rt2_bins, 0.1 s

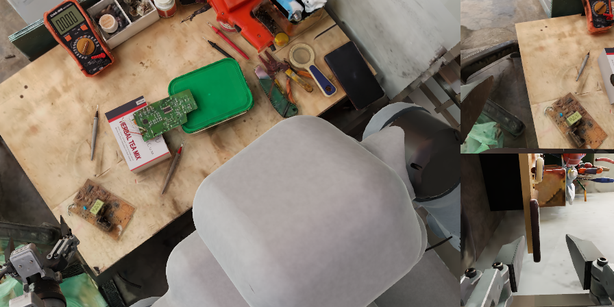R 74 -412 15, 99 -11 0, 0 1 100, 42. L 301 334 259, 79 -21 -58, -24 -97 2, 101. Camera 52 57 1368, 12 -9 -99, -61 -79 0

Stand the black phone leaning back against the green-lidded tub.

0 128 128 126 128 128 128 147 128 128 128 128 128 128 0
